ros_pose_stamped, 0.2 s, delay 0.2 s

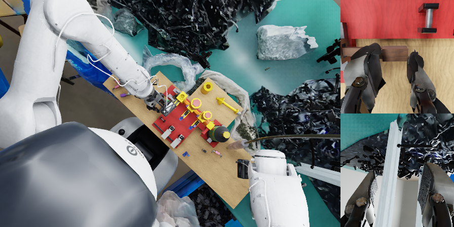R 415 -425 285, 27 -48 -83, 76 64 -12, 51. L 286 75 87, 0 -49 -87, -100 1 -1, 29. Camera 241 -31 985, 6 6 -100, 69 -73 0
right_pose: {position: {x: 0.4148, y: -0.4247, z: 0.2847}, orientation: {x: 0.389, y: 0.875, z: -0.173, w: 0.230}}
right_gripper: {position: 0.0510}
left_pose: {position: {x: 0.2860, y: 0.0752, z: 0.0873}, orientation: {x: 0.680, y: -0.688, z: 0.182, w: 0.177}}
left_gripper: {position: 0.0286}

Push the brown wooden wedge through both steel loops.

right_pose: {position: {x: 0.4147, y: -0.4247, z: 0.2848}, orientation: {x: 0.389, y: 0.875, z: -0.172, w: 0.230}}
right_gripper: {position: 0.0511}
left_pose: {position: {x: 0.2889, y: 0.0744, z: 0.0873}, orientation: {x: 0.680, y: -0.688, z: 0.183, w: 0.178}}
left_gripper: {position: 0.0000}
